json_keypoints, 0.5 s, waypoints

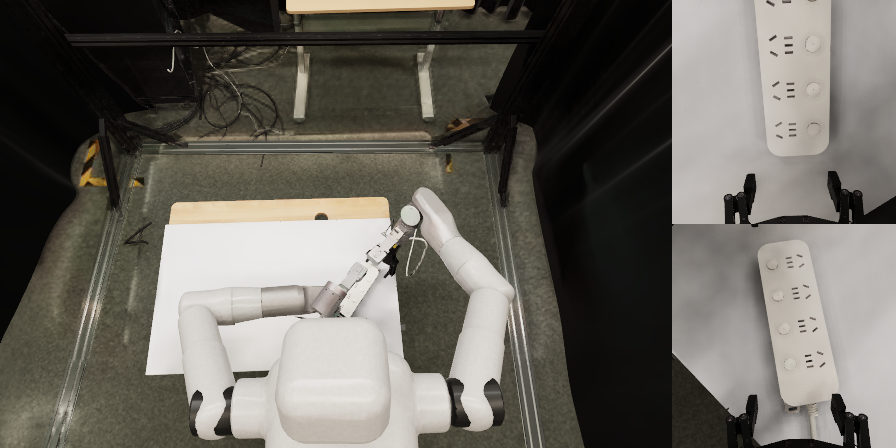R 404 -140 90, -37 38 -85, 71 70 0, 70. L 253 10 89, 5 -5 -100, -61 -79 1, 70. Camera 12 14 1368, 39 -2 -92, -3 -100 0
{"right": {"points": [448.9, -185.2, 191.2, 372.3, -171.3, 89.4, 436.4, -108.1, 89.6]}, "left": {"points": [246.6, 16.2, 208.9, 225.0, -25.3, 89.6, 280.0, 45.9, 88.8]}}

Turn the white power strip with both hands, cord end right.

{"right": {"points": [466.1, -168.6, 188.9, 391.2, -168.4, 84.9, 445.2, -96.4, 85.1]}, "left": {"points": [246.0, 2.9, 200.3, 220.5, -34.6, 80.4, 274.4, 37.5, 80.2]}}
